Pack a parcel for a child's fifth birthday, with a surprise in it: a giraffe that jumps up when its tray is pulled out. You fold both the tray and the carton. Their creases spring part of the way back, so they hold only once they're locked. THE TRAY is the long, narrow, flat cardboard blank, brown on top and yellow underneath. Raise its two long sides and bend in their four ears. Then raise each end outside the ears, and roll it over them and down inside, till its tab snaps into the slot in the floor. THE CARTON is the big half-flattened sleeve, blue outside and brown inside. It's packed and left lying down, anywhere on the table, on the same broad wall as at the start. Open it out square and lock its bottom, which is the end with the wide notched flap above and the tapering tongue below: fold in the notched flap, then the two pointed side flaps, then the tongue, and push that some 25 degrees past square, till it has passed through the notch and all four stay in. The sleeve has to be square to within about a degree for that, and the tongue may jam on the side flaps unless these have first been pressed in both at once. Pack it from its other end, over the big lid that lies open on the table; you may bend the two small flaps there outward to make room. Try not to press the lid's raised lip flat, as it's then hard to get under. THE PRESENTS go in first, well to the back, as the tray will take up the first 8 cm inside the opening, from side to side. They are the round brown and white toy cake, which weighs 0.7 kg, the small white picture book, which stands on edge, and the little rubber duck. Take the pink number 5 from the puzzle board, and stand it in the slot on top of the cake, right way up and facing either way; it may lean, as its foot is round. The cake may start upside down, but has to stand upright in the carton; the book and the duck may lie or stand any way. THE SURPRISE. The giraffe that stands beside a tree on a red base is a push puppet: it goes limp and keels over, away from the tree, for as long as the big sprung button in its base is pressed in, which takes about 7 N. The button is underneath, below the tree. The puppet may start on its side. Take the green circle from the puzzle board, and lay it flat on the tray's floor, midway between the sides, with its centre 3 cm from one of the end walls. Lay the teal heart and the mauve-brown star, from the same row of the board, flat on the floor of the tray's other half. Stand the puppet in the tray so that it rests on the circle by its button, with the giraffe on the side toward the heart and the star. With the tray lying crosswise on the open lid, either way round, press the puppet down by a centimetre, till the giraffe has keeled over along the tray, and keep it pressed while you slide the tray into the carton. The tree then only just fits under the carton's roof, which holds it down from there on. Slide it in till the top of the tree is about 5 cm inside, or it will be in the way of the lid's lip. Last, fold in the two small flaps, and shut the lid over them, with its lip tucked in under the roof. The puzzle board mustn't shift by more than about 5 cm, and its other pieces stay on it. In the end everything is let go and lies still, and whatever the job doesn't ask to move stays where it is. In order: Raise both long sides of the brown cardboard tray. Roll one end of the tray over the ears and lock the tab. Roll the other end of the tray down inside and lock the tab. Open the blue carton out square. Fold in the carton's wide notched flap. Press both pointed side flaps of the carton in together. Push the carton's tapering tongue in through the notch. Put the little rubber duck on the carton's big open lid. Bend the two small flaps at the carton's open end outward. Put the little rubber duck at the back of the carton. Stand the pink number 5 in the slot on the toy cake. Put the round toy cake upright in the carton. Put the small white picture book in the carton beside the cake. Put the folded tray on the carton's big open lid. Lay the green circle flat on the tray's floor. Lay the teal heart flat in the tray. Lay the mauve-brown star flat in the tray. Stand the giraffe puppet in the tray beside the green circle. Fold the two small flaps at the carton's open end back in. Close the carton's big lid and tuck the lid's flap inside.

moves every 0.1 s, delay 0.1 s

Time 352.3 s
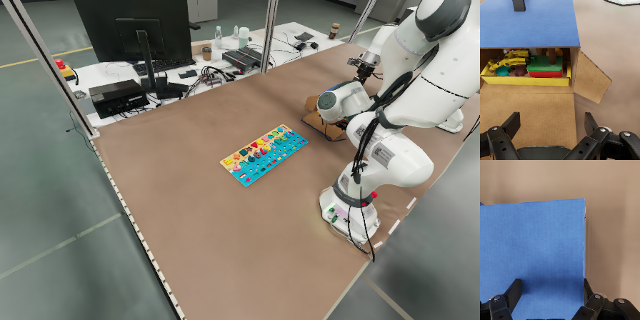C548 R669663530483597485572523565080e777532533 L637675477554568550568500426088e626529389

R502505500 L504497502
R502505500 L503497502
R502505500 L503497502
R502505500 L503497502
R502505500 L503497502
R502505500 L503497502
R502505500 L502498502
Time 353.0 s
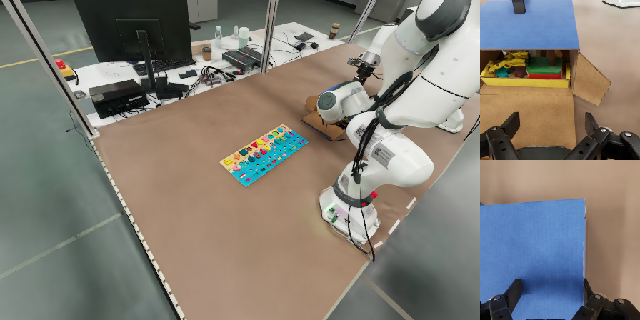C548 R669663530483597485572523565080e777532533 L638674477555567550568500426088e626529389

R502505500 L502498501
R502505500
R502505500
R502505500
R502505500
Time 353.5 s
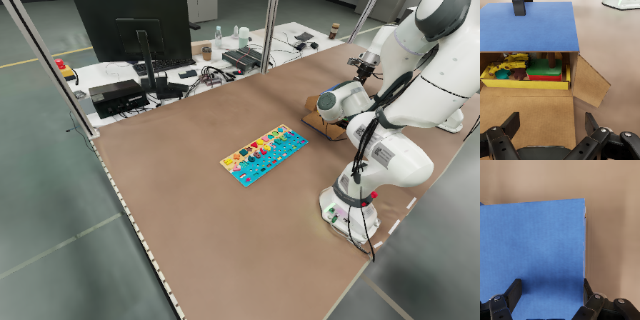C548 R669663530483597485572523565080e777532533 L638674477555567550568500426088e625529388

R502505500 L507502490493500507500
R502505500 L514504479487500514500
R502505500 L528502476485500516500
R502505500 L532500480487500514500
R502505500 L530502496493500508500
R502505500 L528500513498500503500
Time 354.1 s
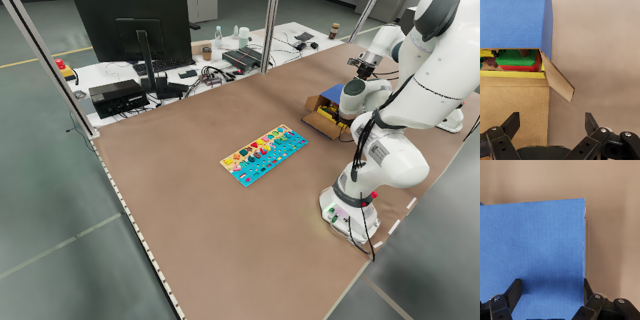C548 R669663530483597485572523565080e777532533 L651675468538586534567500426088e625528384

R502505500 L507501526504499496500
R502505500 L494502524506500493500
R502505500 L479500525509500489500
R502505500 L475499525510500489500
R502505500 L475500524509500490500
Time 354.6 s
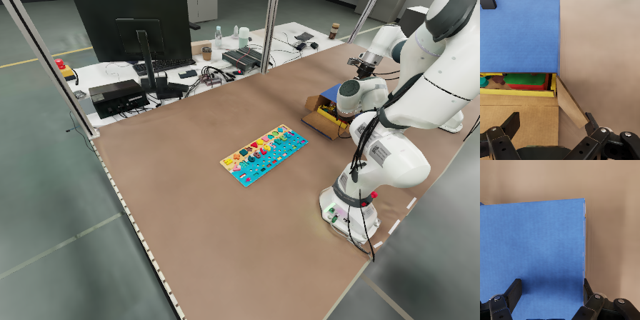C548 R669663530483597485572523565080e777532533 L647674480548575544568500427088e633531388

R502505500 L479501524509500491500
R502505500 L484501526505501494500
R502505500 L487502527
R502505500 L496502526
R502505500 L500502523e508510514
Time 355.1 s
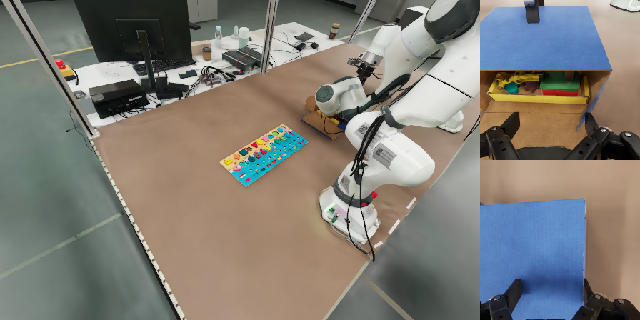C548 R669663530483597485572523565080e777532533 L639674493555567550567500426088e639536396

R502505500 L506502519e506508511
R502505500 L509501517
R502505500 L513502516
R502505500 L515503515
R502505500 L493503499
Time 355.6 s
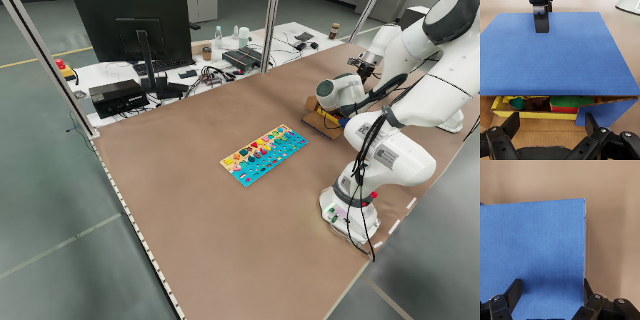C548 R669663530483597485572523565080e777532533 L643674501555567550567500426088e641539400

R502505500 L471502483
R502505500 L458500475
R502505500 L462497479
R502505500 L464500497
R502505500 L465502510
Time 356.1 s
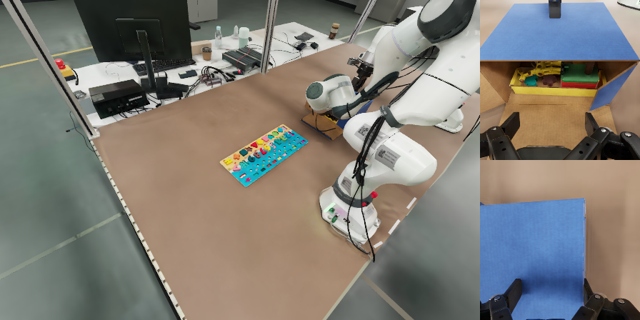C548 R669663530483597485572523565080e777532533 L626674494554567550568500427088e636539403

R502505500 L463502526e497516528
R502505500 L464502531e495519531
R502505500 L470502537
R502505500 L475503538
R502505500 L492505535
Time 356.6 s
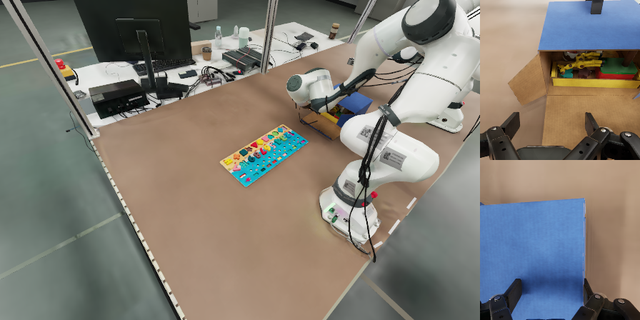C548 R669663530483597485572523565080e777532533 L608674510554567551568501426088e634545413

R502505500 L505504531
R502505500 L518502516
R502505500 L523503505
R502505500 L524503484
R502505500 L523501473
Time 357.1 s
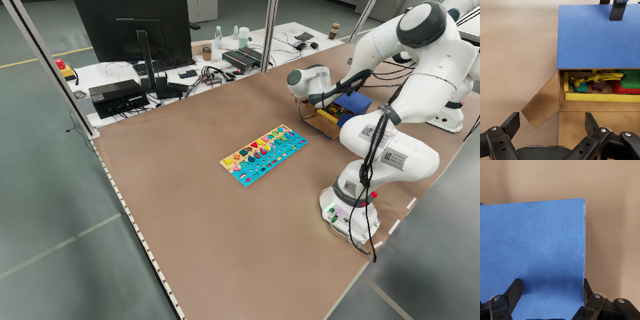C548 R669663530483597485572523565080e777532533 L614675518555567550567500426088e636550417

R502505500 L521500467e494477477
R502505500 L522500470e492479478
R502505500 L523501476
R502505500 L525501480
R502505500 L526502487
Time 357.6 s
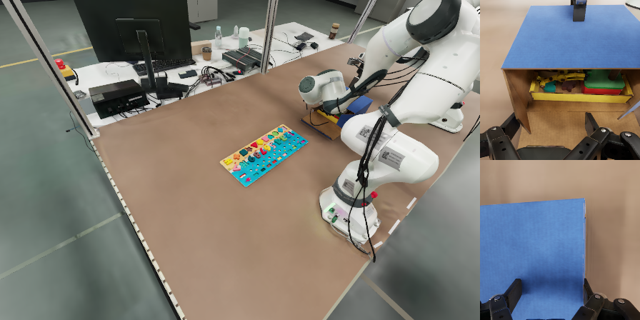C548 R669663530483597485572523565080e777532533 L627674504555567550567500426088e636541407

R502505500 L525501493
R502505500 L521501501
R502505500 L519501507
R502505500 L518501511
R502505500 L518502513
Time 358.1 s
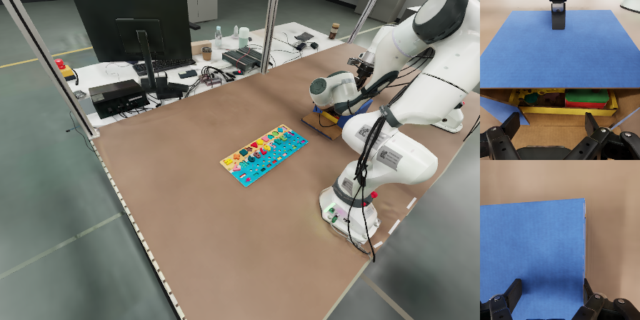C548 R669663530483597485572523565080e777532533 L637674504555567550567500426088e637539403

R502505500 L499503494
R502505500 L480503474
R502505500 L470501462
R502505500 L474496466
R502505500 L480497475493489499492
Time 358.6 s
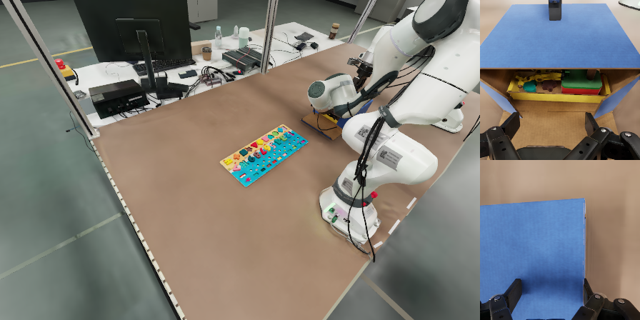C548 R669663530483597485572523565080e777532533 L631674496554567550568500426088e634537401

R502505500 L483499479486478499492
R502505500 L489497483482472500484
R502505500 L489497486481471500490e484489482
R502505500 L486497487480471500483
R502505500 L487496488480471499491
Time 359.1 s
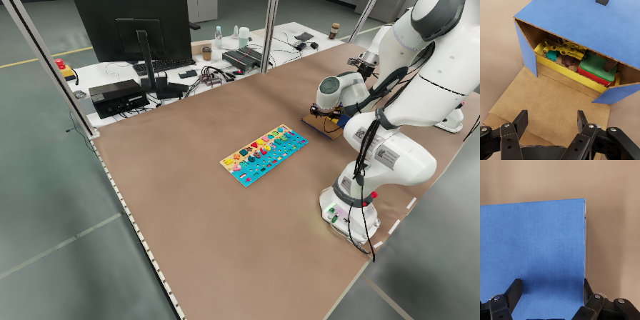C548 R669663530483597485572523565080e777532533 L621673486531582548594482470069e625530391

R502505500 L490497491484477499488
R502505500 L494500491487482500500
R502505500 L495499493489485500492
R502505500 L494499493490486499495
R502505500 L494498493490486499492
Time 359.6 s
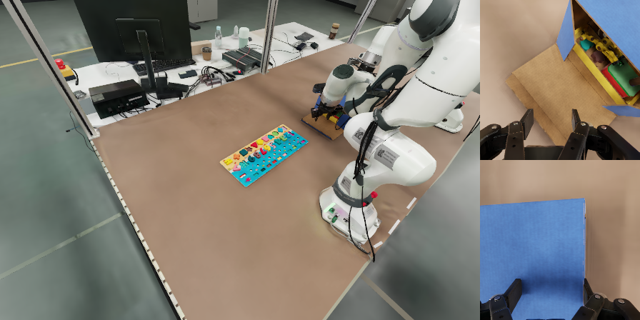C548 R669663530483597485572523565080e777532533 L617672482518591537597478508052e622528388

R502505500 L493499492490485500495
R502505500 L494499493489485500492
R502505500 L494499492489485500495
R502505500 L491499489485478499481
R502505500 L488500486481471499485
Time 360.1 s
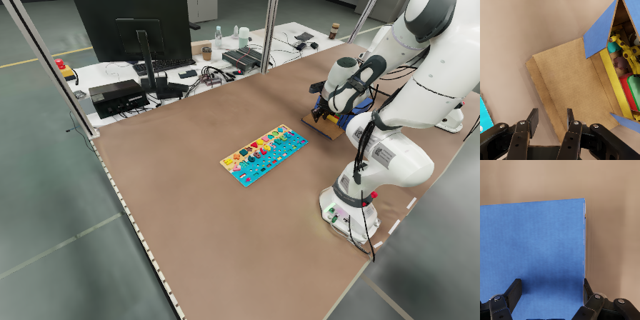C548 R669663530483597485572523565080e777532533 L614671479511596525590480538040e619527386

R502505500 L485505484479471501488e504501504
R502505500 L482508485479473504500
R502505500 L483518488485486507500
R502505500 L490528491492497507500
R502505500 L495523493497500504500
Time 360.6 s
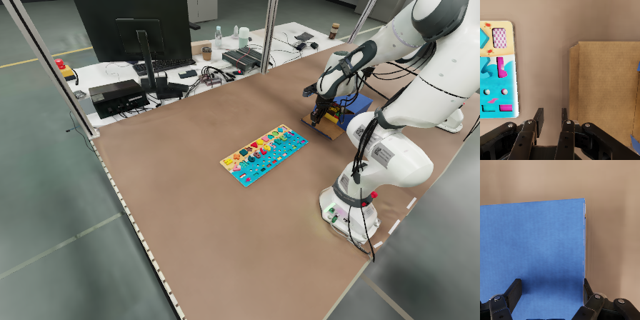C548 R669663530483597485572523565080e777532533 L607678472501600501574499568028e624529389

R502505500 L497506500
R502505500 L501496503
R502505500 L498500498
R502505500 L499502498
R502505500
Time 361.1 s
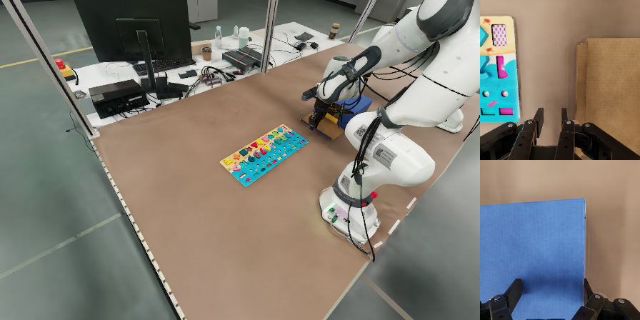C548 R669663530483597485572523565080e777532533 L607679472501600501574499568028e629531392

R502505500
R502505500
R502505500
R502505500
R502505500
R502505500
R502505500
R502505500 L502509502
R502505500 L504518504
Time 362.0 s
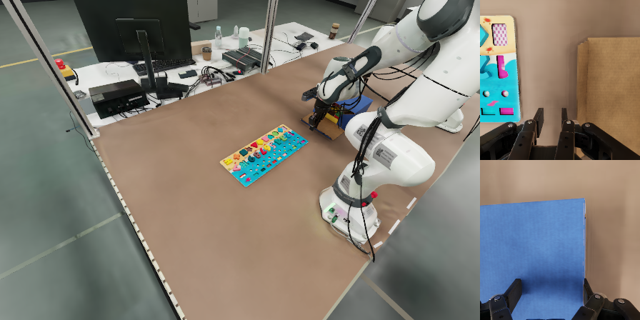C548 R669663530483597485572523565080e777532533 L607680472500600500574500568028e630532393

R502505500 L508517508
R502505500 L511509511
R502505500 L512500512
R502505499 L500500500500500500500
R502505499 L500500500
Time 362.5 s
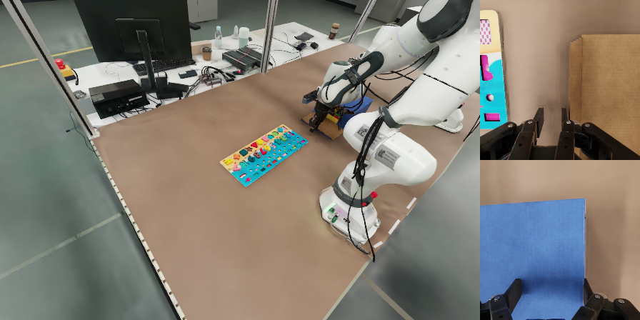C548 R669663530483597485572523565080e777532534 L609685474500600500574501568027e635535398

R501505499
R501505499
R501505499
R501505499
R501505499
R501505499
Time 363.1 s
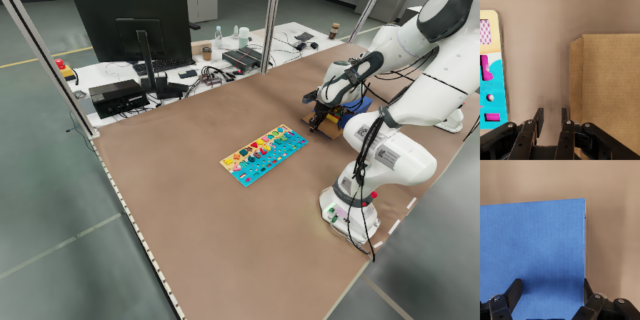C548 R669663530483597485572523565080e777532534 L609685474499600500574501567027e634535398

R501505499
R501505499
R501505499 L500501500505500494500
R501505499 L499503500510500488500
R501505499 L499504499514500485500
R501505499 L498504499513500486500
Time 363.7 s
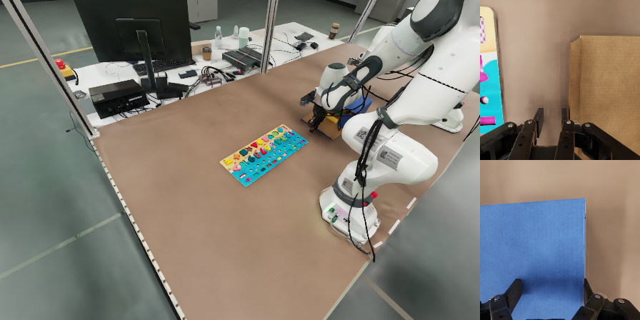C548 R669663530483597485572523565080e777532534 L608686474512599511573484567028e629534398

R501505499 L501505500512500487500
R501505499 L500504501512500486500
R501505499 L502502503508500491500
R501505499 L503500505503500497500
R501505499 L507499506
